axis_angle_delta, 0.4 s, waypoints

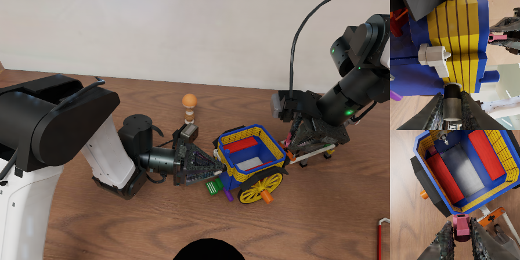R 344 -179 183, 5 36 -93, 100 3 7, 15. L 316 -24 105, -2 -100 -5, -13 -5 99, 15. Camera -25 2 567, 70 4 -71, 9 -100 3

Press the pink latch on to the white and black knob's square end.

right position: 0.1 7.3 -3.3; rotation: 0.03 -0.13 0.99 26.7; gripper: 1.2
left position: 0.0 0.0 -0.1; gripper: 0.9
